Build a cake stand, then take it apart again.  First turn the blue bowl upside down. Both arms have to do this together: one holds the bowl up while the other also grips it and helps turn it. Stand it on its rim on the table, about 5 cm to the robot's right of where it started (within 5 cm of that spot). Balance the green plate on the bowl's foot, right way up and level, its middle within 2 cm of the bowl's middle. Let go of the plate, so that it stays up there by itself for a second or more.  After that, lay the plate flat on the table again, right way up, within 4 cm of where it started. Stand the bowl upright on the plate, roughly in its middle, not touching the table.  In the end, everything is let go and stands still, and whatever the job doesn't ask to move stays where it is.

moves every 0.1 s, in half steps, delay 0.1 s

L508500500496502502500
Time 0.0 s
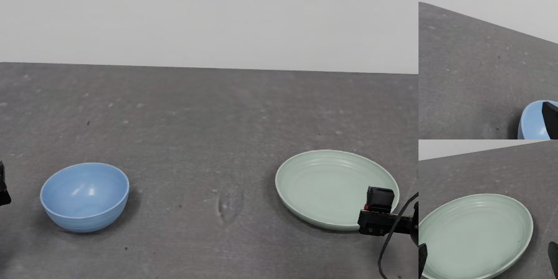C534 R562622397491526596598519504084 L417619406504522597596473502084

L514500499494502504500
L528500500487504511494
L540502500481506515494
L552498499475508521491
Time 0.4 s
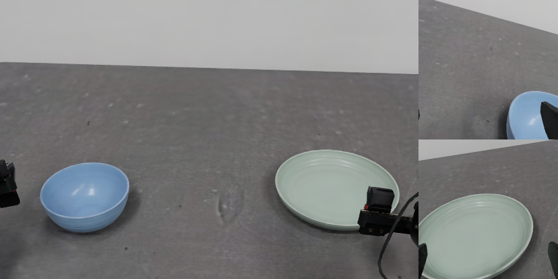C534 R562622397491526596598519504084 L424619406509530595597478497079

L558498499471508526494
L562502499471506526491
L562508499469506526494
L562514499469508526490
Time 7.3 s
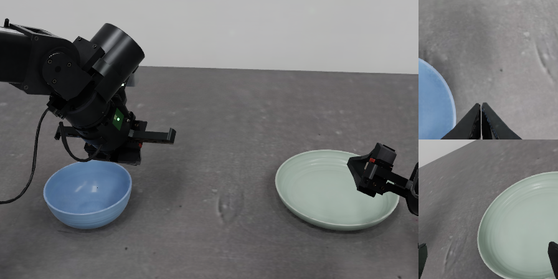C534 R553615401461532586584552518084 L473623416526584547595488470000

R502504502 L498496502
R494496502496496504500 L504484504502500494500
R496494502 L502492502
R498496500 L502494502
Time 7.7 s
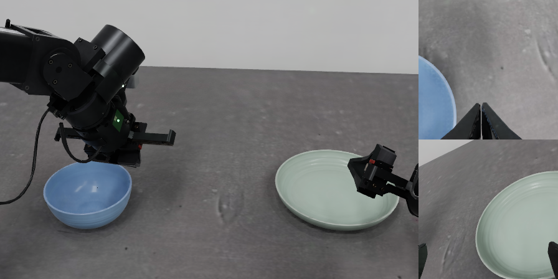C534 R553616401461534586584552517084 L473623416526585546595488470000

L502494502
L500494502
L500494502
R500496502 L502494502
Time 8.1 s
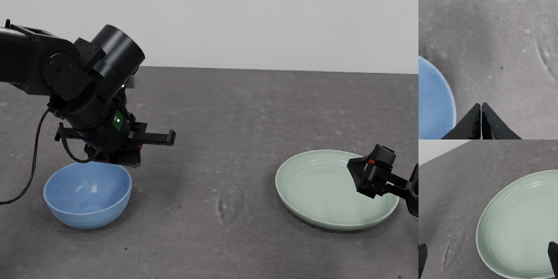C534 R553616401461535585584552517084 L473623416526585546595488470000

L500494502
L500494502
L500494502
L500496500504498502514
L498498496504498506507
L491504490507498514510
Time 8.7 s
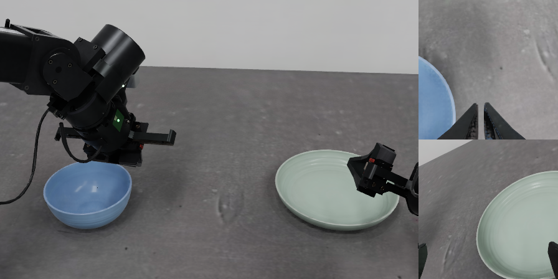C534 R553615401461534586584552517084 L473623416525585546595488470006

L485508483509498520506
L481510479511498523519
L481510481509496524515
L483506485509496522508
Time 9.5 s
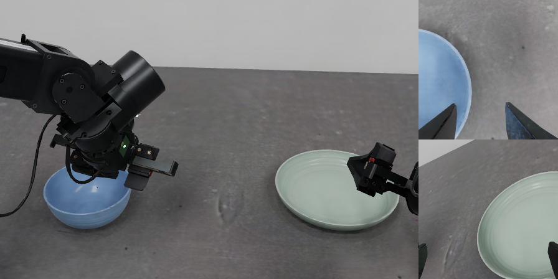C534 R553615401461534585583552517084 L469626410508584553594511469037

L490502493507496512500
L490502495505496510500
L490502495505498510500
L492502496504498508500
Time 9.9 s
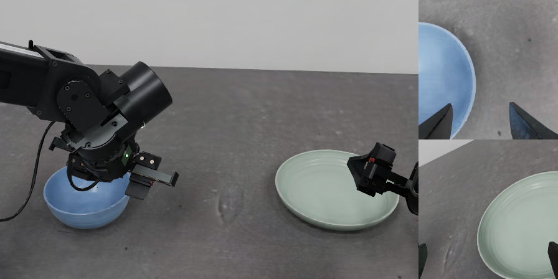C534 R553615401461534585583552517084 L469627408503583555594517469037

L494500500504498504500
L494500500
L496498502
L496498502
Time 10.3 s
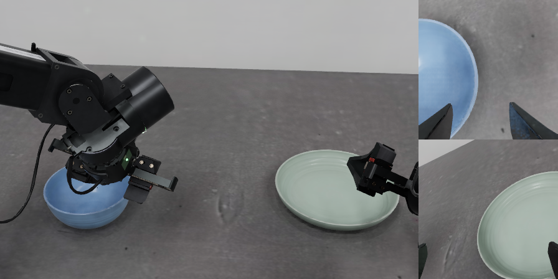C534 R553615401461534585583552517084 L468627408501583555593519469037

L496496502
L496496502
L496496502
L496498502
L496498502
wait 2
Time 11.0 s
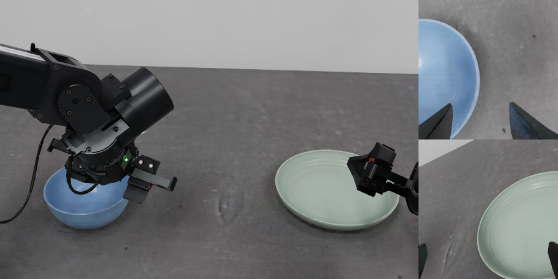C534 R553615401461534585583552517084 L468627408501583556593519470037

hold
hold
hold
hold
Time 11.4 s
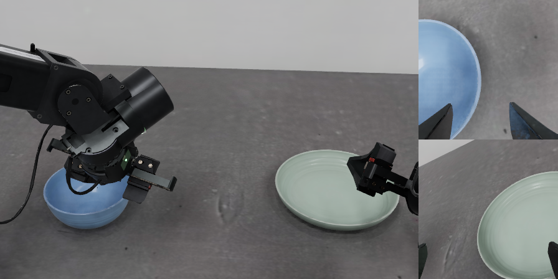C534 R553615401461534585583552517084 L468627408501583556593520470037

L500506506
L501514510
L499532520500498502500
L497544526
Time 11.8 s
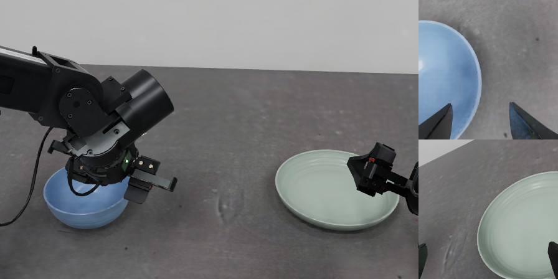C534 R553615401461534585583552517084 L468630410500582557594520472037

L499530520
L503522520500502500491
L505524520498502500491
L503530518498502500495
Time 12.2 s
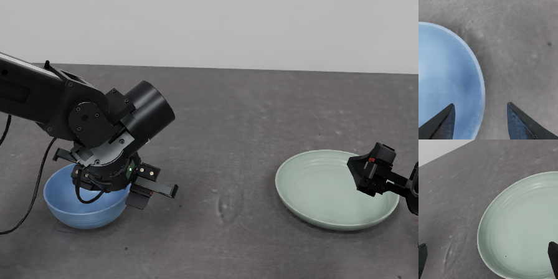C534 R553615401461534585583552517084 L467635413499582557594521473032

L503520510
L502516508498502500493
L503514510498502500493
L502516508
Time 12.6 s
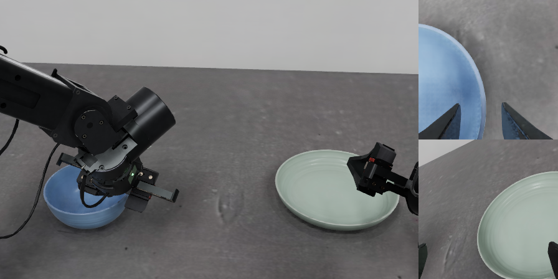C534 R553615401461534585583552517084 L467639416498582557594521473023

L504516508
L504516506
L502512506
L502510506
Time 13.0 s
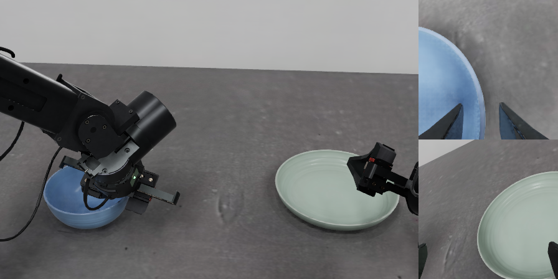C534 R553615401461534585583552517084 L467641417498582557594521473023

L502508504498502500477
L502506500498502500477
L502504498498502498490
L502504498
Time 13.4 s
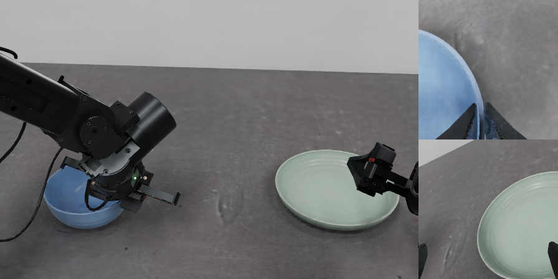C534 R553615401461534585583552517084 L467641418498582557594521472004

L502504498
L502504500
L502504500
L502504498
L502504498
L502504498
L502504498
L502504498
L502504498
L502504498
hold
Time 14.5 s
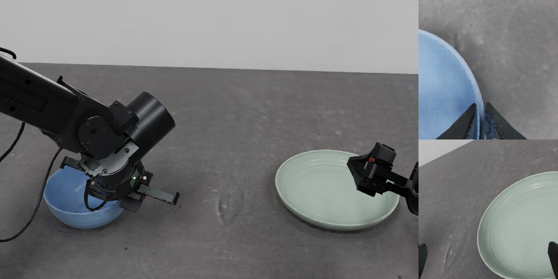C534 R553615401461534585583552517084 L467641418499582557594521472004

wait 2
R496498500500498504500 L500494500
R494496500498496506500 L500488500
R488492503495492510500 L504470498498500496496
R484488507493490514500 L508454500498500492496
R476482507491486523500 L512438505497500480496
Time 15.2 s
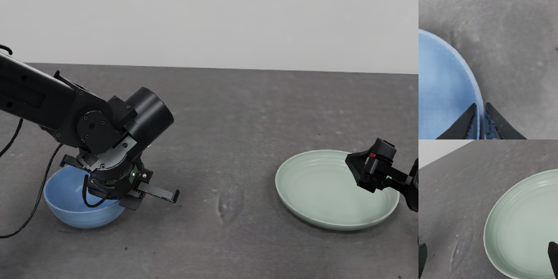C534 R551614402456534583580558519084 L468638417502584554594517470004

R472478510489484527500 L516434507492498472496
R468474510490482529500 L522434505490498466496
R468474510488480529500 L526436505490500463496
R468474510488480529500 L526438505490500461496
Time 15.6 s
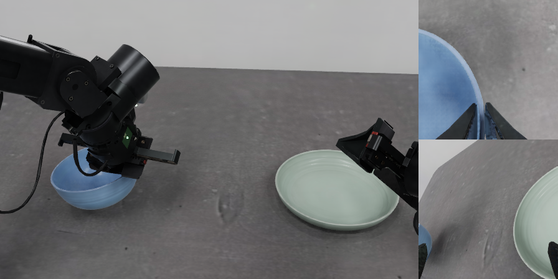C534 R547610404443532576568570521084 L472628418517585550595498470004

R468476510488480529500 L526436505490500459496
R468476508488482531500 L528436504490500459496
R466474508488480531500 L530434506490500459496
R468472510488480529500 L530432506488498459496
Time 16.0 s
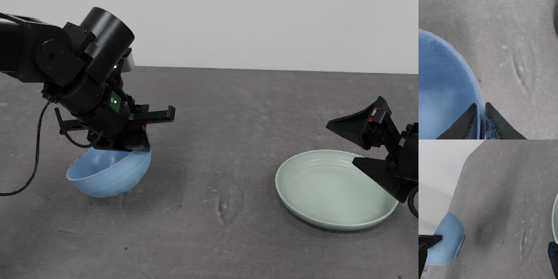C534 R542606406429526566551584521084 L477617418540581543591470472004

R468470510488480529500 L530430506490498459496
R466472508488480529500 L528432504490500459496
R462474508486480531500 L530430506490500457496
R457476510488480531500 L533426508490500457496
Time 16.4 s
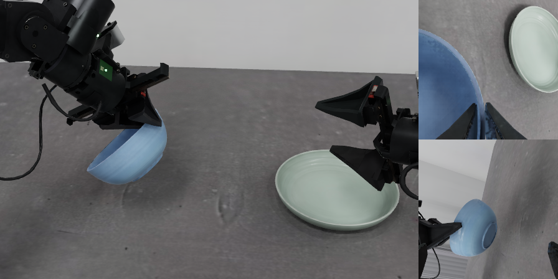C534 R535601408417515553529594518084 L482606419561571535579442479004

R451476513488482529500 L533424508492500456496
R443480513488482529500 L530424506491500454496
R437484514486482529500 L530424506492498456496
R460488508493490520500 L520446505496498470496
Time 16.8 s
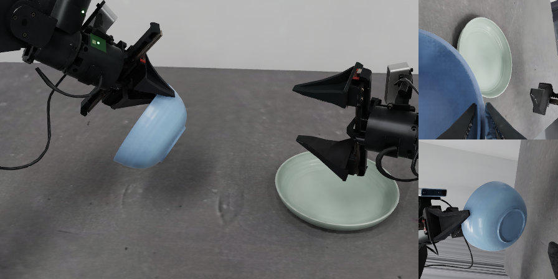C534 R524598411409503540509599512084 L488594420578554531560422485004

R466488508495492516500 L518454505497500474496
R465490512493492516500 L516454507497500474496
R463494510491492517500 L518452505497500474496
R474494507495496512500 L512464503499500482496
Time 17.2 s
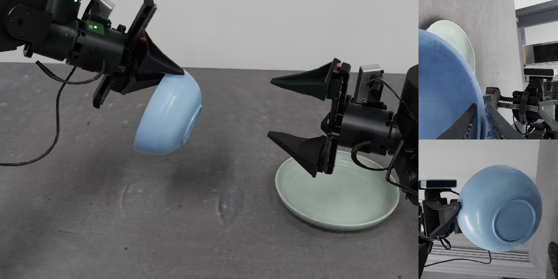C534 R517598413406496535498600507084 L491587421585543529548413489004

R480492507497496510500 L510468503499500484496
R482496507496496508500 L510470505499498484496
R482498505496498508500 L510470503499500484496
R484498505496498506500 L508472504499500486496
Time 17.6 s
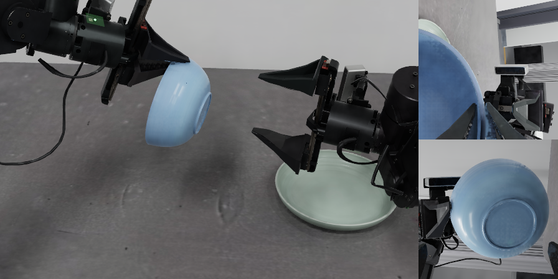C534 R513597414406491532493600506084 L492584421588537528541409491004

R486498505496498506500 L508472504501500488496
R486500505494498506500 L508474504501500488496
R484500505494498506500 L508474504501500488496
R490500505496498504500 L506478502501500490496
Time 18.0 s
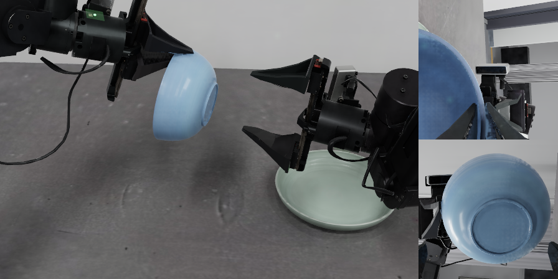C534 R510596415405488530488599503084 L494581422591531527534406494004

R496502502 L502484502504498494496
L502488502
R500504500 L502486502
R500504500 L502486504
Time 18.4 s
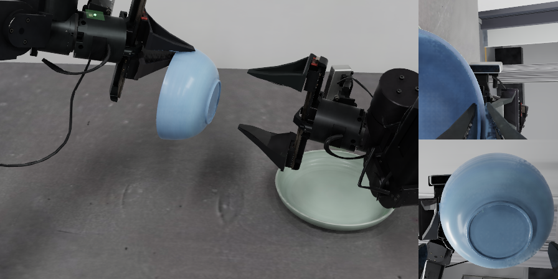C534 R510596415405487529487599503084 L494581421592529527532405495004

R500504502 L500486504
R500506502 L500486504
R500506500 L500486504
R500504500 L500486502
R500504500 L500486502
R500504500 L502488504
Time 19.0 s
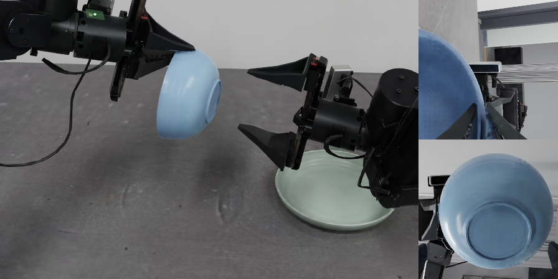C534 R510596415405487529487599503084 L494580421592529528532405494004

R500504500 L502490504
R500504500 L502490504
R500506500 L500490502
R500506500 L500490502
R500504500 L502492502
R500504500 L502492502
R500504500 L500492502
R500506500 L500492502
R500506500 L500494502
R500504500 L500494502
R500504500 L500492502
R500504500 L500492502
R500504500 L500494502
R500504500 L500494502
L500494502
L500494502
L500494502
L500494502
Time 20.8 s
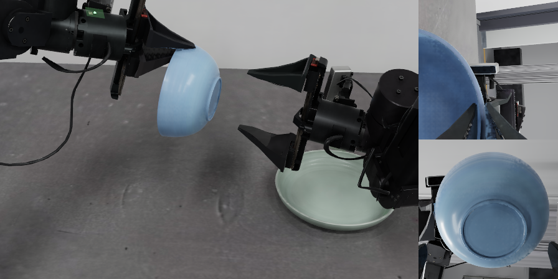C534 R510596415405487530487599502084 L494579422592528528531405493004

L500496502
hold
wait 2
R492502502
R482502503
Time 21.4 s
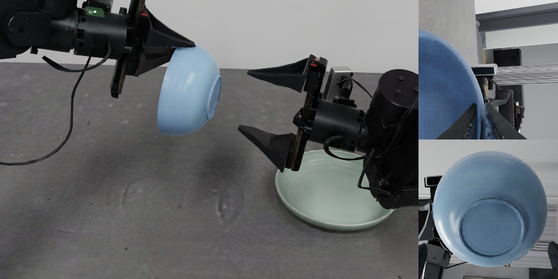C534 R509596415405487530487599502084 L494579422592528529531405493004

R472500506502502502500
R468498510
R472496510
R482496509
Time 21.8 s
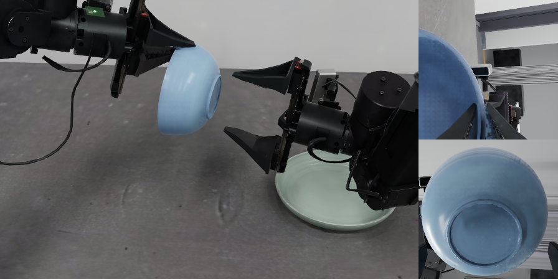C534 R503597416405487530487599502084 L494579422592528529531405493004

R486496507502500500493
R486496507500500500493
R484496507
R484496507
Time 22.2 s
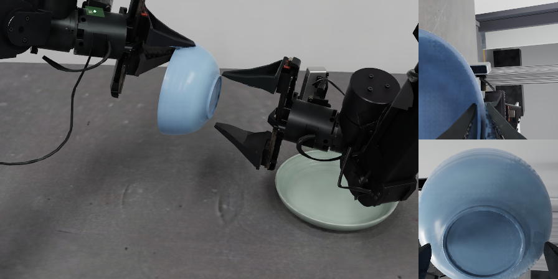C534 R501597417405487530487599501078 L494579422592528529531405493004

R488496505
R490496505
R490496505
R494496504502500500489
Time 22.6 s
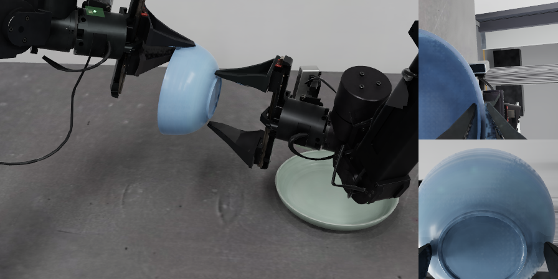C534 R499597417406487530487599501078 L494579422591528529531405493004

R496496502502500500489
R498498498502498500494 L502498496
R498502498 L502496494
L502498494
